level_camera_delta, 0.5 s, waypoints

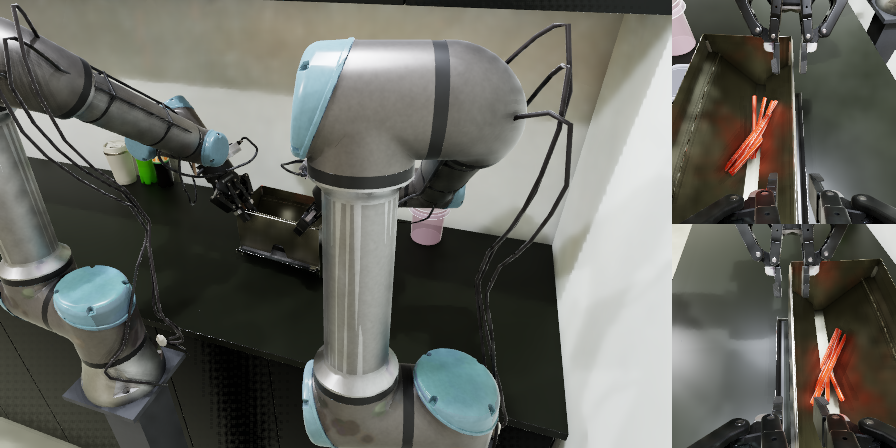R -84 597 907, -52 82 24, 42 0 91, 29. L -225 598 969, 52 82 -23, -41 0 -91, 30. Camera 744, 0 54 84, 100 1 0

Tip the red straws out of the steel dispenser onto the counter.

R499512499500500500501 L499512500500500500499
